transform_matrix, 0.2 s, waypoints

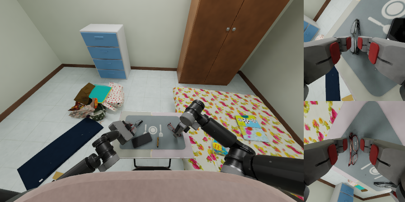R 421 -214 29, 10 2 -100, -65 76 -5, 48. L 477 157 37, 57 -17 -80, -69 -63 -36, 27. Base. Camera 78 2 829, 65 -1 -76, -1 -100 0
right matrix: -0.757 -0.646 0.095 0.421 -0.648 0.762 0.018 -0.214 -0.084 -0.048 -0.995 0.029; gripper: 0.048
left matrix: 0.443 -0.688 0.574 0.477 -0.758 -0.630 -0.169 0.157 0.478 -0.360 -0.801 0.037; gripper: 0.027
base: 0.000 0.000 0.000

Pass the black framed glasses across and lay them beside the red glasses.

right matrix: -0.744 -0.650 0.156 0.428 -0.651 0.757 0.051 -0.206 -0.151 -0.064 -0.986 0.050; gripper: 0.053
left matrix: 0.443 -0.688 0.575 0.477 -0.758 -0.630 -0.169 0.157 0.478 -0.361 -0.801 0.037; gripper: 0.030
base: 0.000 0.000 0.001
